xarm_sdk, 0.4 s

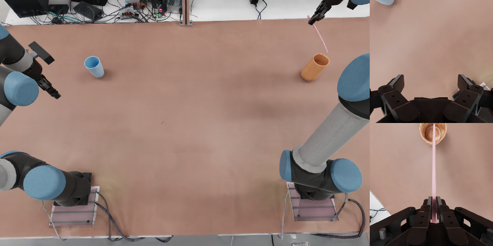R 648 -534 317, 7 13 -99, -88 47 0, 7. L 328 530 323, -1 -1 -100, -68 -74 1, 85. Camera -117 26 1033, 38 0 -92, -2 -100 -1
right.set_servo_cartesian([647.8, -534.0, 317.1, 179.8, 8.3, -118.2])
right.set_gripper_position(67)
left.set_servo_cartesian([328.5, 530.2, 323.5, 179.2, 0.2, -42.6])
left.set_gripper_position(849)

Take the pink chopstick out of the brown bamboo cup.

right.set_servo_cartesian([625.9, -449.9, 247.1, 173.9, 1.4, -122.8])
right.set_gripper_position(0)
left.set_servo_cartesian([328.4, 530.2, 323.4, 179.2, 0.2, -42.6])
